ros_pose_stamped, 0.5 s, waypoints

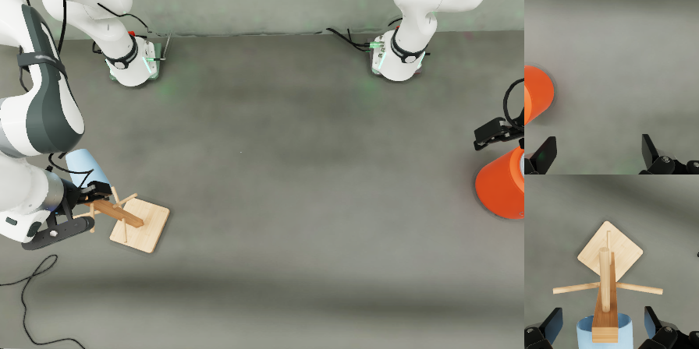R 637 -414 332, -14 -6 -99, 38 -93 0, 88. L 548 500 446, -4 0 -100, 1 -100 0, 89. Camera 831 29 1052, -35 -3 -94, 0 100 -3
right_pose: {position: {x: 0.6366, y: -0.4139, z: 0.3322}, orientation: {x: 0.978, y: 0.193, z: -0.075, w: 0.016}}
right_gripper: {position: 0.0883}
left_pose: {position: {x: 0.5484, y: 0.4996, z: 0.4459}, orientation: {x: -1.000, y: -0.007, z: 0.019, w: 0.000}}
left_gripper: {position: 0.0894}

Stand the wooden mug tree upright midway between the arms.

right_pose: {position: {x: 0.6282, y: -0.4186, z: 0.3320}, orientation: {x: 0.980, y: 0.187, z: -0.068, w: 0.013}}
right_gripper: {position: 0.0076}
